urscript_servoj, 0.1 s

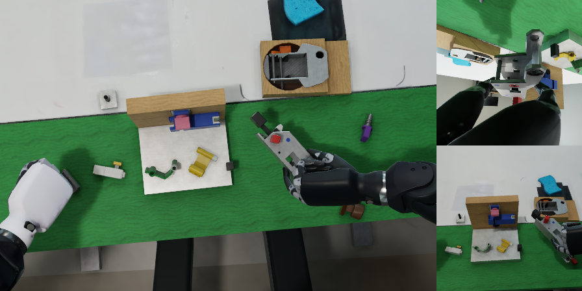R joints -82 -63 109 -13 -82 3 -34, 411 -130 129, 70 39 -60, -54 84 -8, 44, tips 6 91 174, 8 153 188, -6 94 121, -25 98 124, -43 98 120. L joints -47 82 -48 -34 41 -4 -35, 386 318 147, 20 38 -90, 64 -75 -17, 0, tips 4 124 160, 5 151 164, 14 113 108, 34 116 106, 51 119 104. Camera 306 23 1218, 13 -1 -99, -5 -100 0
servoj([-1.4358, -1.0910, 1.8947, -0.2208, -1.4231, 0.0548, -0.5896]) # right
rq_move(132) # right
set_thumb([0.006, 0.091, 0.174]) # right
set_index([0.008, 0.153, 0.188]) # right
set_middle([-0.006, 0.094, 0.121]) # right
set_ring([-0.025, 0.098, 0.124]) # right
set_little([-0.043, 0.098, 0.120]) # right
servoj([-0.8153, 1.4281, -0.8322, -0.5968, 0.7212, -0.0722, -0.6173]) # left
rq_move(255) # left
set_thumb([0.004, 0.124, 0.160]) # left
set_index([0.005, 0.151, 0.164]) # left
set_middle([0.014, 0.113, 0.108]) # left
set_ring([0.034, 0.116, 0.106]) # left
set_little([0.051, 0.119, 0.104]) # left

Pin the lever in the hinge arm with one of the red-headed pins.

servoj([-1.4370, -1.1132, 1.8866, -0.2340, -1.4108, 0.0664, -0.5807]) # right
rq_move(255) # right
set_index([0.008, 0.152, 0.188]) # right
